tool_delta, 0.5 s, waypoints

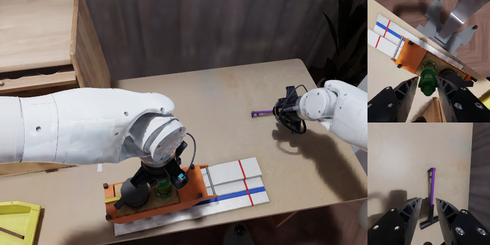R 325 758 534, -18 87 45, -11 -48 87, 30. L -55 639 257, 0 100 4, -73 2 -68, 36. Camera 817, 0 84 55, 100 0 0

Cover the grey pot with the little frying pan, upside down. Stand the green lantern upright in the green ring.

R482505505498499502499 L502501504498501501464
